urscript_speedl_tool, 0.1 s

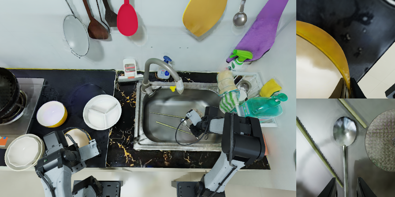R 273 928 259, -18 94 28, 78 -4 62, 23. L -285 756 72, -6 99 16, 48 17 -86, 7. Camera 1003, 1 90 43, 100 -1 0

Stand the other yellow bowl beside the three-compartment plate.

speedl(in_tool([0.000, 0.000, 0.000, 0.00, 0.00, 0.00]), a=5) # right
rq_move(193) # right
speedl(in_tool([0.002, 0.001, -0.004, 0.00, 0.00, 0.00]), a=5) # left
rq_move(255) # left
